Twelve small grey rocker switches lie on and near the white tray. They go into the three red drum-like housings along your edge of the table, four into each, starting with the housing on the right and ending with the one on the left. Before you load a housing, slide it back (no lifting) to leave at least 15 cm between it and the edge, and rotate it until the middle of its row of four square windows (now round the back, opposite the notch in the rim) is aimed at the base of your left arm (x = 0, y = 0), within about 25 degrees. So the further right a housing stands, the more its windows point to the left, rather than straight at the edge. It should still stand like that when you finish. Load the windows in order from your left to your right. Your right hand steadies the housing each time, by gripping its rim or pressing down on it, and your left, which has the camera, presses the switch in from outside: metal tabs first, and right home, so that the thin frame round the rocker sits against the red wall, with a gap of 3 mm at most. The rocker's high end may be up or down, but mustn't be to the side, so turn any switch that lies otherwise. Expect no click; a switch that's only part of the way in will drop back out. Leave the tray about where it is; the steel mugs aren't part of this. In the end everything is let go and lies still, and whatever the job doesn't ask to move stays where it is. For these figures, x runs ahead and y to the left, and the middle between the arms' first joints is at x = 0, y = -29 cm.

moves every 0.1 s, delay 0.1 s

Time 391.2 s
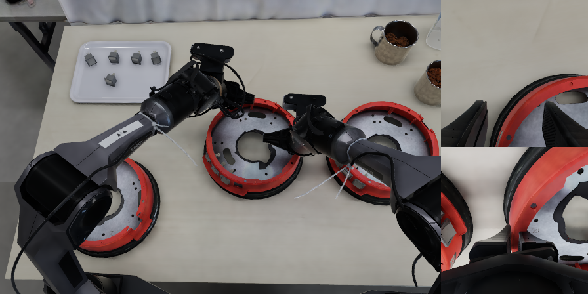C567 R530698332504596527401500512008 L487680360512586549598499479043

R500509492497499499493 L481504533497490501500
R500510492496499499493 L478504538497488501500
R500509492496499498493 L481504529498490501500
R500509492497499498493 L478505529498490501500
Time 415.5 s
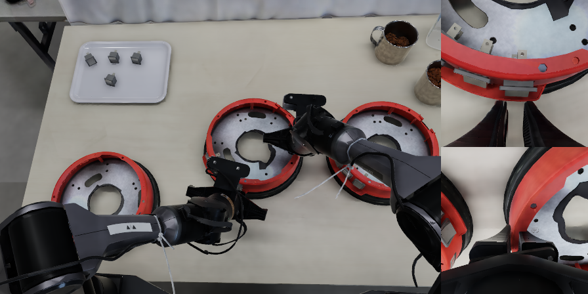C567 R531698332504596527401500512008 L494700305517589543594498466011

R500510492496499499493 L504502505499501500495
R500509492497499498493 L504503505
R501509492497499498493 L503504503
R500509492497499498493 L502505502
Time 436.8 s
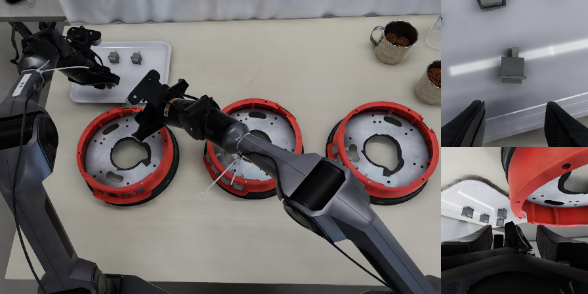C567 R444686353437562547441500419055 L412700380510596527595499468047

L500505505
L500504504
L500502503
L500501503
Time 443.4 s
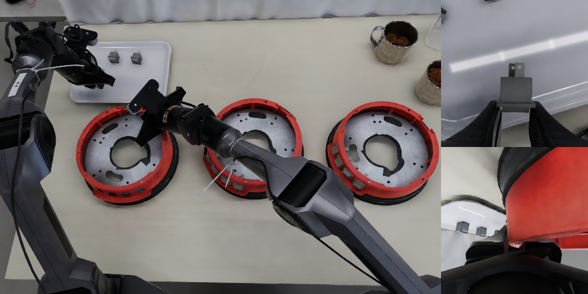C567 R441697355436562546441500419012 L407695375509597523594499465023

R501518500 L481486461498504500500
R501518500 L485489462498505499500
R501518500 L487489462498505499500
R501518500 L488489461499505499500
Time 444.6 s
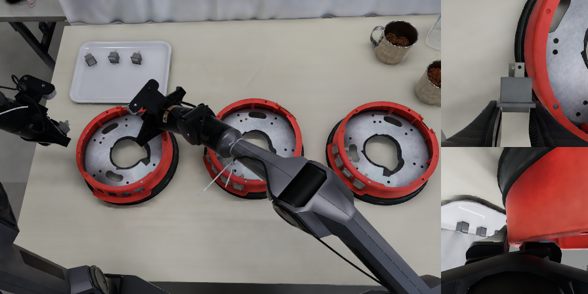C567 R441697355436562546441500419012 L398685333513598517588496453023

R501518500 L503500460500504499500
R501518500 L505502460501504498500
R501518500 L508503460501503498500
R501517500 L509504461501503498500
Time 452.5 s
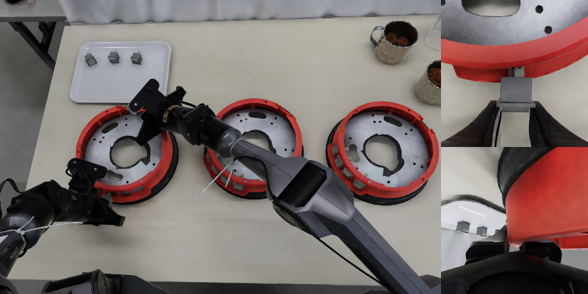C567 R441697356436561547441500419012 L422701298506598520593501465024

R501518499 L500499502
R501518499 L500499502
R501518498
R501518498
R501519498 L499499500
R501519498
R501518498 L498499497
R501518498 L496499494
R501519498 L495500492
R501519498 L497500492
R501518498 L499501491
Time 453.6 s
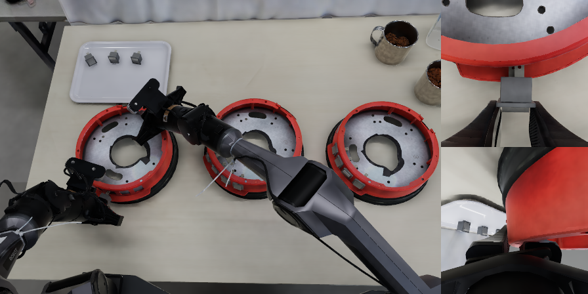C567 R441697356436561547441500419012 L421700299506597522593502464024

R501518498 L499502491
R501518498 L500502491
R501518498 L500502491
R501518498 L500503491
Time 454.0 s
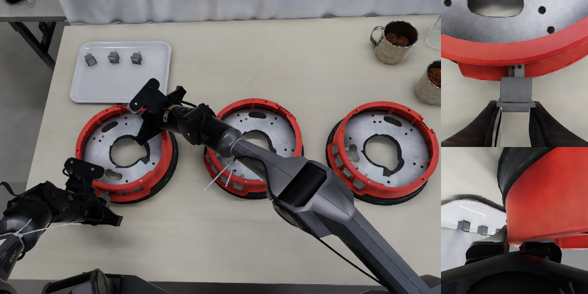C567 R441697356436561547441500419012 L420700299506597523593503464024

R501518498 L500503492
R501518498 L501502494
R501518498 L501501496
R501518498 L501501497
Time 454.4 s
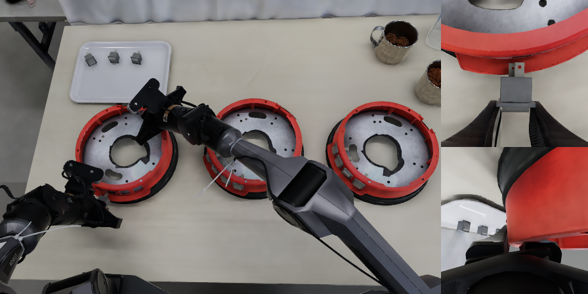C567 R441697356436561547441500419012 L420700298506597522594503465024

R501518498 L501501498
R501518498
R501518497
R501518498
R501518498 L496499502500504500500
R501518498 L492498504500508500500
R501518498 L489497506500510500500
R501518498 L489497509500511500500
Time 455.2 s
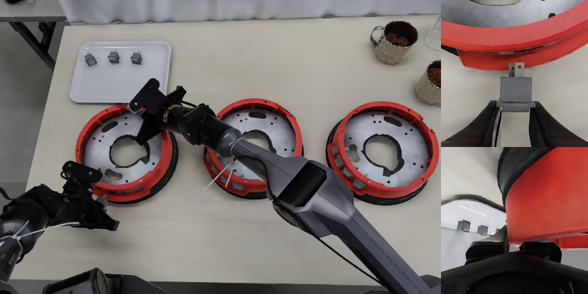C567 R441697356436561547441500419012 L418700297507597522591503459024

R501518498 L492498507500507500500
R501518498 L493499506500506500500
R501518498 L493499506500506500500
R501518498 L493498506500506500500
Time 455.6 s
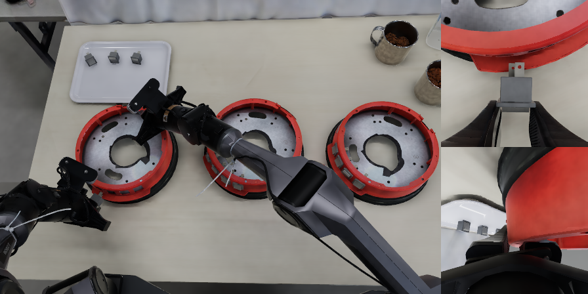C567 R441697356436561547441500420012 L416699299508597521587503451024

R501518498 L493498507500506500500
R501518498 L493498506500506499500
R501518498 L492499506500507499500
R501518498 L495499505500505499500
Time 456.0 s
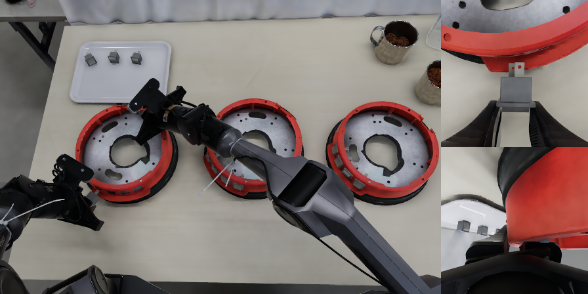C567 R441697356436561547441500420012 L413698300509597521583504444024

R501518498 L497500504
R501518498 L499500503
R501518498 L500500503
R501518498 L500500503
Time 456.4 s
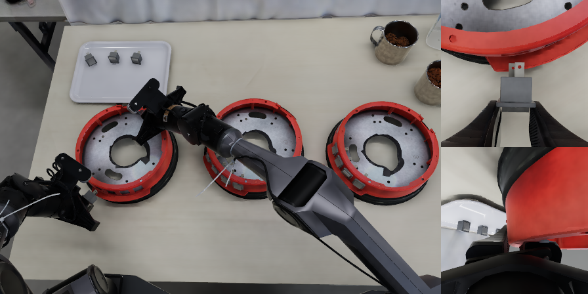C567 R441697356436561547441500420012 L412698300510597520581504442024

R501518498 L500500503
R501517498 L500500502
R501518498
R501518498
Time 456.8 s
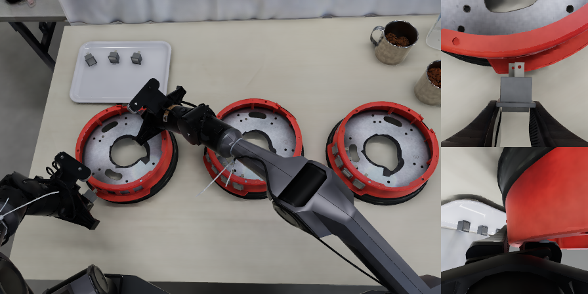C567 R441697356436561547441500420012 L412698301511597520582503442024

R501518498
R501518498
R501518498
R501518498
R501518498
R501518498 L500500501
R501518498 L501500502501500501500
R501518498 L502500504
R501518498 L501500505
R501518498 L502500505
R501518498 L502500505
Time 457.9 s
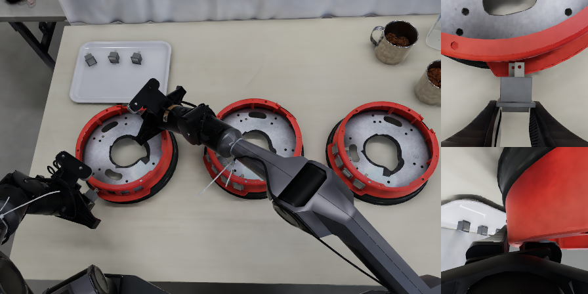C567 R441697356436561547441500420012 L413698301511597520582503442024

R501518498 L502501505
R501518498 L502503504
R501518498 L501502504
R501518498 L500501503
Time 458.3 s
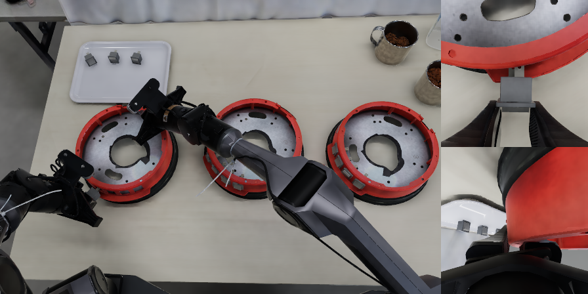C567 R441697356436561547441500420012 L414699302511597520582503442024

R501518498
R501518498
R501518497
R501518498
R501518498
R501518498
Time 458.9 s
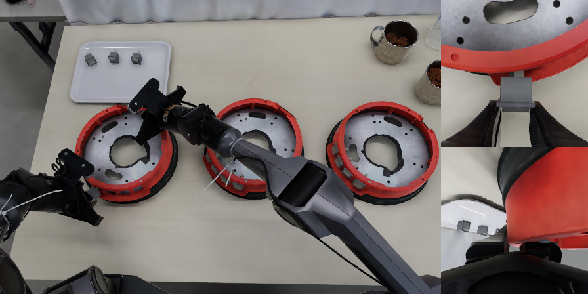C567 R441697356436561547441500420012 L414699303510597521582504443024

R501518498
R501518498
R501518498
R501518498
R501518498
R501518498 L500502499499500499500
R501518498 L500503500498499498500
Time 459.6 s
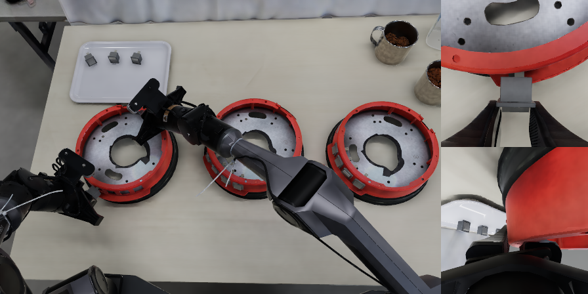C567 R441697356436561547441500420012 L414699303510597521582503443024

R501518498 L500502501
R501518498 L500500503
R502518498 L500499503
R502518498 L501499503
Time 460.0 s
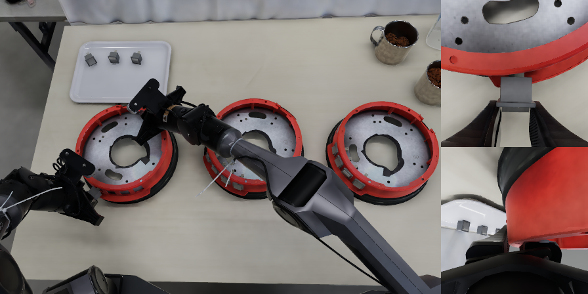C567 R441697356436561547441500419012 L414700303511598519582502443024

R502518498 L500497503
R502518498 L499496504
R502518498 L498495504
R501518498 L497495505
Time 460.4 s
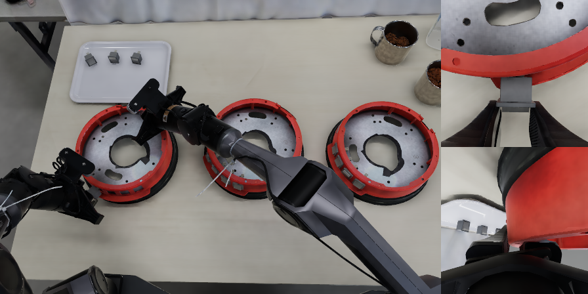C567 R440697356436561547441500419012 L414700303511598519582502443024

R502518498 L497495505
R502518498 L496495505
R502518498 L497496505
R502518498 L499497506
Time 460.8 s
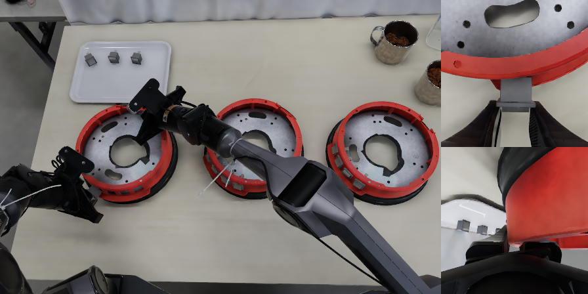C567 R440697356436560547441500419012 L414699304512598519582501443024

R502518498 L500499506
R502518498 L501499506
R502518498 L501500506
R502518498 L502500505
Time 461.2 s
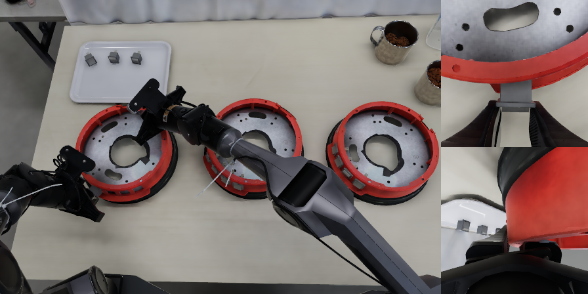C567 R440697356436560547441500419012 L415699304512598518582500443024

R502518498 L501500505503498499500
R502518498 L501500504505496498500
R502518498 L502501502506494497500
R502518498 L502501502507493496500
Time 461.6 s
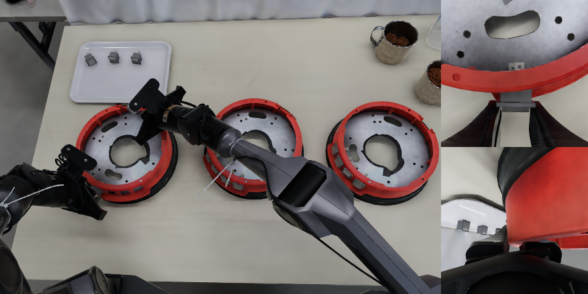C567 R440697356436560547441500419012 L416700305513597522584501446024

R502518498 L503501502508492496500
R502518498 L503502504508492496500
R502518498 L503501504506494497500
R502518498 L503501503504496498500
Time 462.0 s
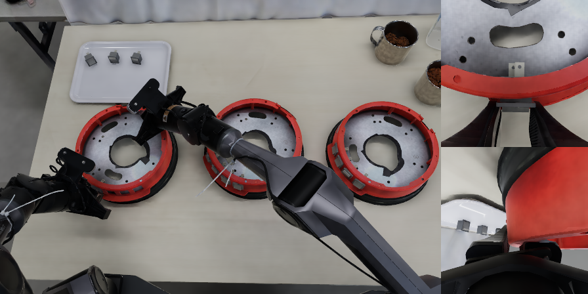C567 R440697356436560547441500419012 L417700307515594531588501453024

R502518498 L502500502503498499500
R502518498
R502518498
R501518497
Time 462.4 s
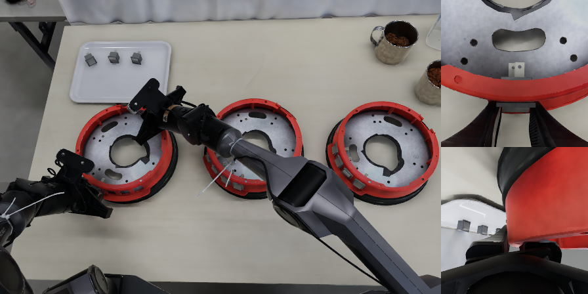C567 R441697356436560547441500420012 L417701307515593533589501455024

R502518497
R502518497
R501518497
R501518497
R502518497
R501518497
R501518497
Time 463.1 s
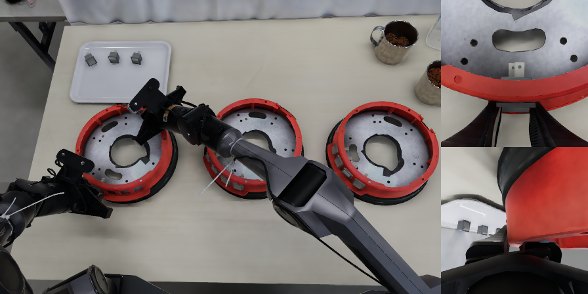C567 R441697356436560547441500420012 L417701307515593533589502455024

R501518497
R501518497
R501518497 L501500500500500500514
R501518497 L501499500500500500506
R501518497 L500499501
R501518497
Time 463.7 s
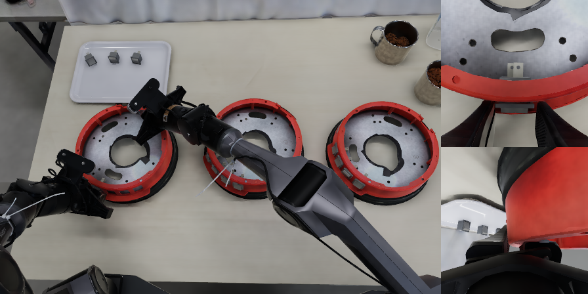C567 R441697356436560547441500420012 L417701307515593533589502455030

R501518497
R501518497
R501518497
R502518497 L498499498
R501518497 L496499495
R501518497 L494499492501500500504
R501518497 L494499488500500500500
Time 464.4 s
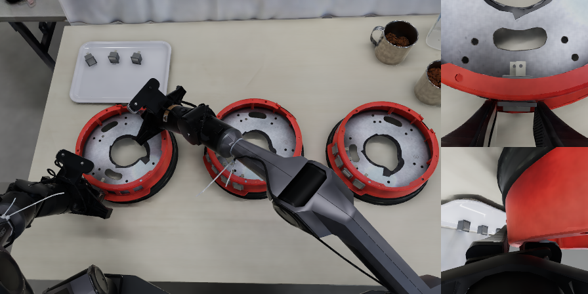C567 R441697356436560547441500420012 L416701306514593533590502456031

R502518497 L497499489
R502518497 L499499492
R501518497 L501499495500501500494
R501518497 L501500497500501500494
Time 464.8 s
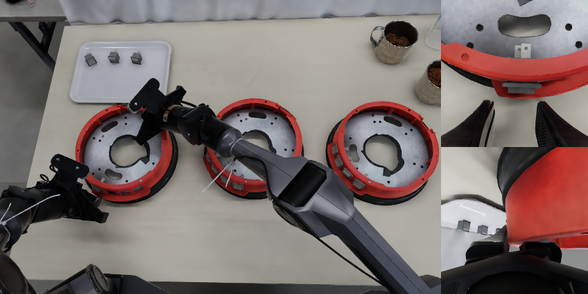C567 R441697356436560547441500420012 L415700304514593534590502457031

R502518497 L503500500500501500488
R502518497 L503500503500501500488
R501518497 L504500504500501500488
R501518497 L503500506500500500490
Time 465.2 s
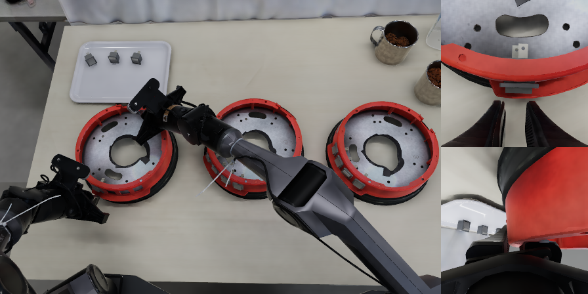C567 R441697356436560547441500420012 L416700305515593533589502455014

R502518497 L502500507500499500492
R502518497 L502500507
R501518497 L501500506
R502518497 L500500505
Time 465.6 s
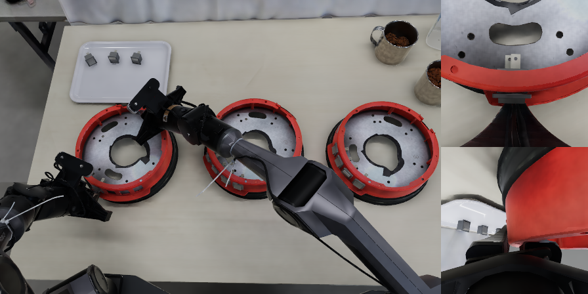C567 R441697356436560547441500420012 L417700306515593533590501456002

R502518497 L497500501
R502518497 L496500498
R501518497 L495500496
R502518497 L495500496
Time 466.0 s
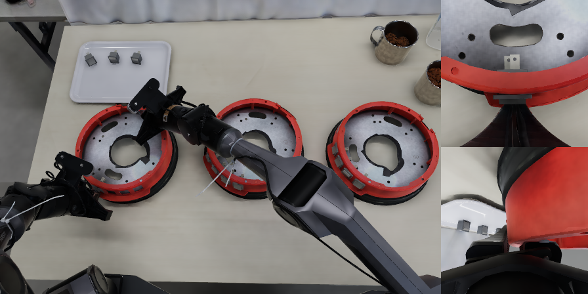C567 R441697356436560547441500420012 L416700306515593533590501456002

R502518497 L497500497
R501518497 L499500498
R501518497
R502518497
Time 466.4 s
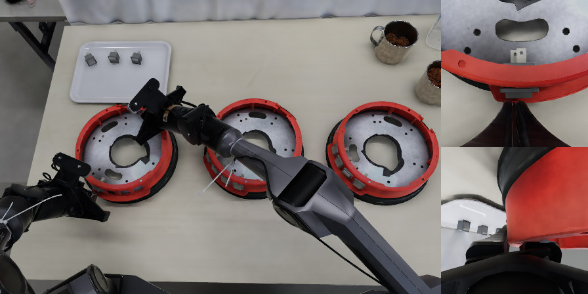C567 R441697356436560547441500420012 L416700305514593533590502456002

R502518497
R502518497
R502518497
R502518497
R502518497
R501518497
R502518497
R502518497
R502518497
R502519497 L498490500
R501518497 L495481499
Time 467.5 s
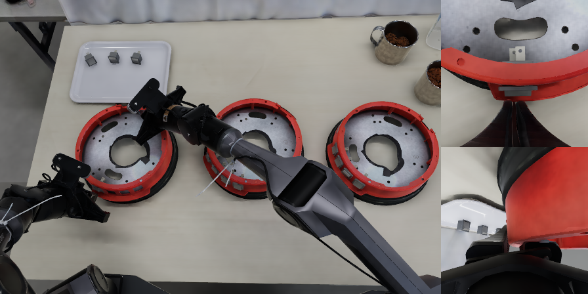C567 R440697356436560547441500420012 L416700305515593534590502456002

R501518497 L487471510501497500515
R502518497 L480467522501495501515
R502518497 L478469532501493501532
R502518497 L479473536501492501525
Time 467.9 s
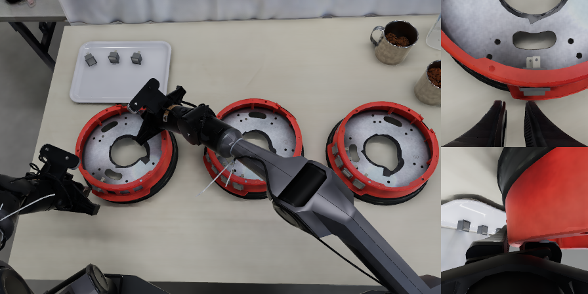C567 R440697356436560547441500420012 L411690310512593536591504459029

R501518497 L482479536500492500512
R502518497 L485484537499492499500
R502518497 L486487539498492498500
R502518497 L486488540498491498500
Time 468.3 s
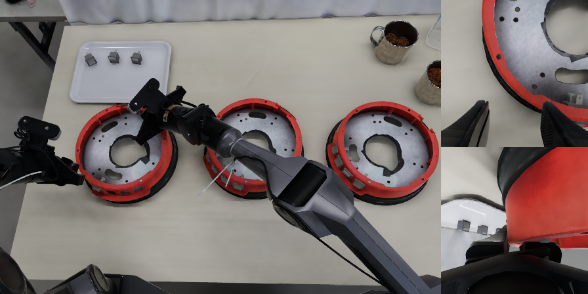C567 R440697356436560547441500420012 L404683322509592537594504467041

R502518497 L488490542498491499500
R502518497 L489492543497490499500
R502518497 L489493543497490499500
R501518497 L490496544498489499500
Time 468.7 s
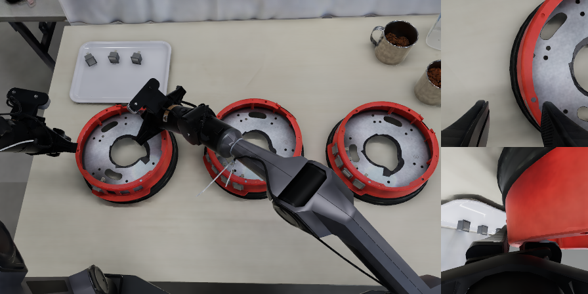C567 R440697356436560547441500420012 L399680335507593535597501477041

R501518497 L492498545498488499500
R502518497 L493499545498488499500
R502518497 L494501546498488499500
R502518497 L496502546498487499500
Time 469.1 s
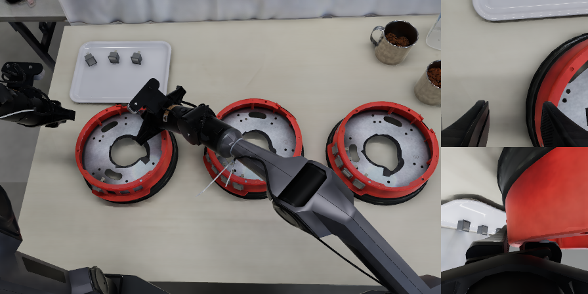C567 R440697356436560547441500420012 L396679349503594533599500489041

R502518497 L497504546499487500500
R502518497 L499506546499486500500
R502518497 L500508546500486500500
R502518497 L501509546500486500500
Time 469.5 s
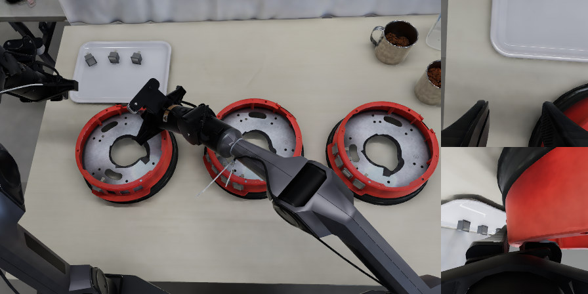C567 R440697356436560547441500420012 L394681363498595532600500504041

R501518497 L503511546500485500500
R502518497 L505512546501484500500
R502518497 L506513544502484501500
R502519497 L508515543503484501500
